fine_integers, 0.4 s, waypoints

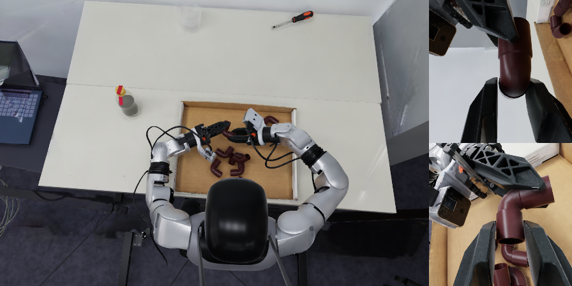R 299 -2 117, 8 88 -46, 89 -27 -36, 21. L 332 22 119, 44 -90 1, 9 3 -100, 22. Camera -24 53 1003, 32 0 -95, 5 -100 2
29933,-185,11691,-18486,-10792,-7561,2127,33159,2168,11883,-3568,19410,-19272,2154

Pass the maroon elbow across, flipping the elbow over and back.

29201,-2711,14069,-19788,-13087,-8271,3810,33189,2163,11695,-3545,19499,-19172,1047
